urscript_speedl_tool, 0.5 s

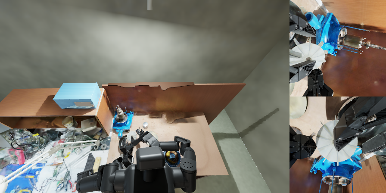R -88 1166 519, -41 72 56, -44 -70 57, 0. L -168 1157 443, -8 24 97, 95 -27 15, 69. Camera 1301, 0 76 65, 100 0 0

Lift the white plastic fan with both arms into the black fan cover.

speedl(in_tool([0.079, 0.030, 0.024, -0.15, 0.12, -0.12]), a=5) # right
rq_move(255) # right
speedl(in_tool([0.016, -0.072, -0.027, 0.15, 0.16, 0.05]), a=5) # left
rq_move(99) # left
